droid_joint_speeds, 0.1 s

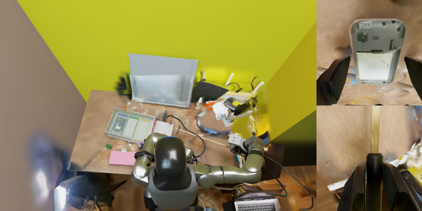R joints 29 -98 -7 19 37 -12 65, 160 -373 111, 10 23 -97, 90 -44 -1, 18. L joints -92 -3 -105 6 19 -4 -62, 137 -101 13, 6 -3 -100, 45 89 0, 73. Camera -143 41 1156, 50 1 -87, -3 -100 -2

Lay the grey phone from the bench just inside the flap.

[0.00, 0.00, 0.00, 0.00, 0.00, 0.00, 0.00, 1.00, 0.04, -0.01, -0.03, 0.03, 0.03, -0.02, 0.03, 0.11]
